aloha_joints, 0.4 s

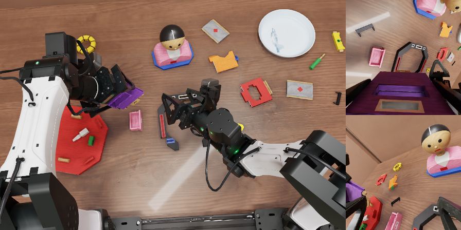R joints 43 100 29 57 6 39, 334 34 133, 80 57 -20, 36 -72 -60, 92. L joints 3 92 75 -62 31 -22, 329 180 170, 19 -52 -83, 32 -77 56, 80. Camera 30 52 850, 33 0 -94, -6 -100 -2
[0.050, 1.605, 1.306, -1.083, 0.542, -0.389, 0.86, 0.751, 1.740, 0.499, 1.001, 0.104, 0.688, 0.99]

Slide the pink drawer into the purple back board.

[0.280, 1.526, 1.252, -1.252, 0.602, -0.084, 0.43, 0.687, 1.800, 0.505, 1.034, -0.146, 0.466, 1.00]
